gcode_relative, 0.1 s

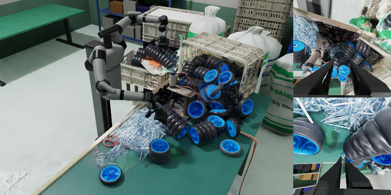R 541 -109 175, 36 22 -91, -25 96 14, 9. L 232 392 424, 9 16 -98, -26 96 14, 44. Camera 1174 -1282 1287, -46 69 -56, 83 56 0

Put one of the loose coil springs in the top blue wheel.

T1 G91 G1 X19.7 Y-51.1 Z-13.1 A-3.3 B-2.1 C-6.0 S0.0
T2 G91 G1 X0.0 Y0.0 Z0.0 A0.0 B0.0 C0.0 S44.3
